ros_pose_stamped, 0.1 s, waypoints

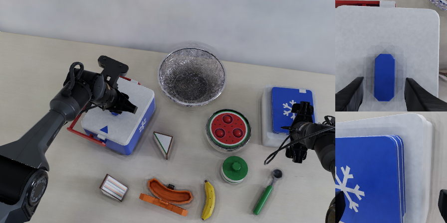R 456 -295 84, 48 0 -88, -88 1 -48, 100. L 430 213 150, 33 -9 -94, -28 -96 -1, 45. Camera 8 -3 963, 45 7 -89, 16 -99 0
right_pose: {position: {x: 0.4557, y: -0.2949, z: 0.0845}, orientation: {x: -0.683, y: 0.688, z: -0.173, w: 0.175}}
right_gripper: {position: 0.1000}
left_pose: {position: {x: 0.4295, y: 0.2126, z: 0.1499}, orientation: {x: 0.975, y: -0.140, z: 0.174, w: 0.021}}
left_gripper: {position: 0.0447}

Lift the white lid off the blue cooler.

right_pose: {position: {x: 0.4556, y: -0.2953, z: 0.0849}, orientation: {x: -0.684, y: 0.685, z: -0.175, w: 0.178}}
left_pose: {position: {x: 0.4342, y: 0.2119, z: 0.1393}, orientation: {x: 0.975, y: -0.140, z: 0.173, w: 0.021}}
left_gripper: {position: 0.0458}
